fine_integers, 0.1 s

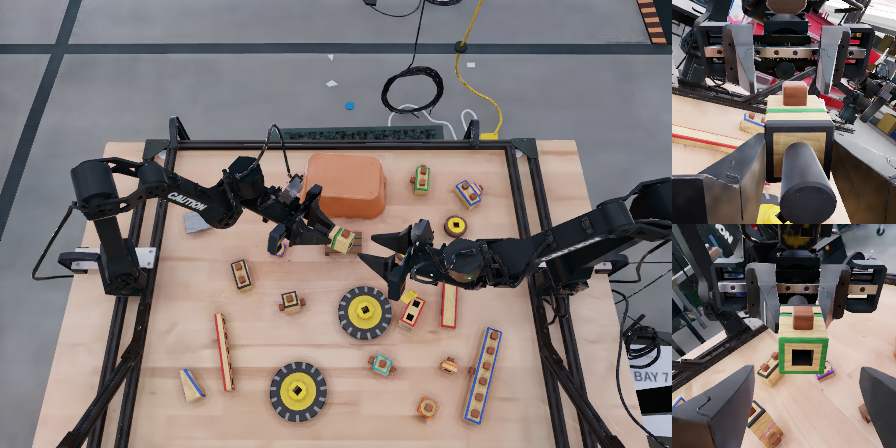R 17 -61 199, 35 91 -22, 80 -42 -43, 54. L 50 20 187, -47 -88 -1, -80 42 43, 31. Camera -298 -4 1021, 41 1 -91, 0 -100 -1
1670,-6057,19892,-17945,-7028,-10386,5435,4996,2039,18747,11130,-11598,4999,3114

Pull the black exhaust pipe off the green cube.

2825,-3397,19400,-17734,-7107,-10165,5358,4996,2039,18747,11130,-11598,4999,0
